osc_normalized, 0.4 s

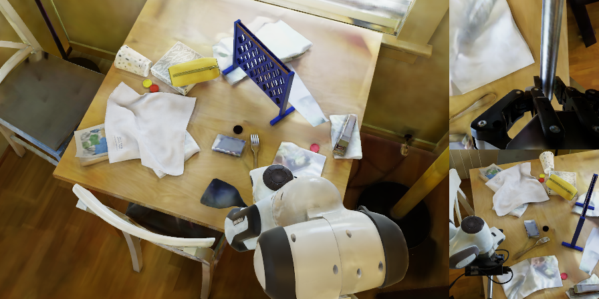R 345 44 72, 6 1 -100, -87 49 -4, 19. Camera -84 164 1367, 45 0 -89, 0 -100 0

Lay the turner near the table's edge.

[-0.003, -0.002, -0.185, -0.005, -0.002, 0.021, 1.00]
